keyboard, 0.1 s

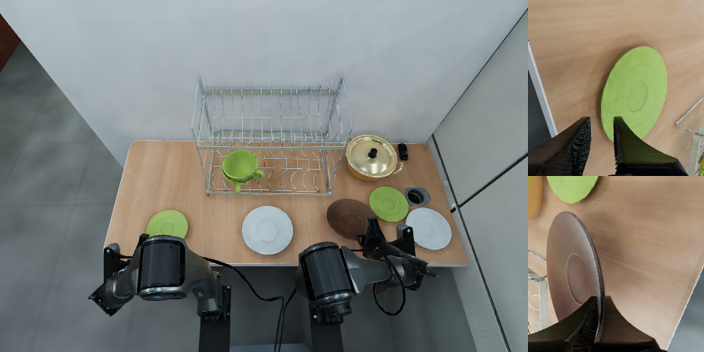R 291 851 296, -13 79 60, 14 61 -78, 6. L -303 892 268, 10 74 66, 9 -67 74, 21. Camera 936, 1 86 51, 100 -1 0

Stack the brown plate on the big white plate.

R> s1 x6 L> x1
